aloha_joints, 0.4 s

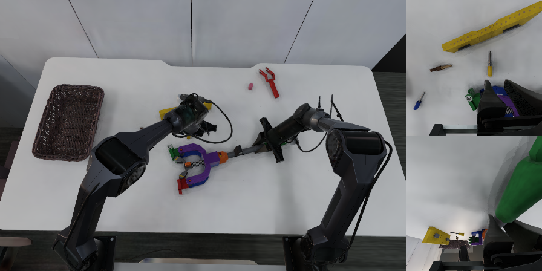R joints -2 123 -68 36 53 46, 337 -209 22, -12 51 -85, -96 -26 -2, 21. L joints -40 130 -98 12 58 -41, 381 37 71, 17 9 -98, -8 -99 -10, 35. Camera -9 15 903, 41 -3 -91, -1 -100 3
[-0.701, 2.266, -1.713, 0.215, 1.009, -0.719, 0.35, -0.041, 2.154, -1.184, 0.627, 0.918, 0.802, 0.21]

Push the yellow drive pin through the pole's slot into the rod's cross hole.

[-0.690, 2.326, -1.696, 0.224, 0.936, -0.730, 0.35, -0.041, 2.154, -1.184, 0.627, 0.918, 0.802, 0.00]
